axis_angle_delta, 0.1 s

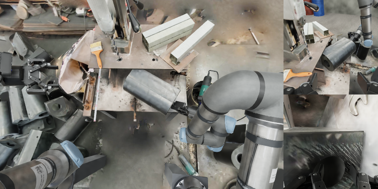R 425 -224 61, 34 85 -40, -17 -37 -92, 56. L 429 282 366, 27 -82 -50, -95 -31 -1, 82. Camera 213 -112 893, 30 8 -95, 10 -99 -5

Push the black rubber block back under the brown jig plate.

right position: 0.8 1.3 1.1; rotation: 0.32 -0.73 0.61 1.9; gripper: 5.7
left position: 0.0 0.0 0.0; rotation: -0.26 0.79 -0.55 0.1; gripper: 8.2
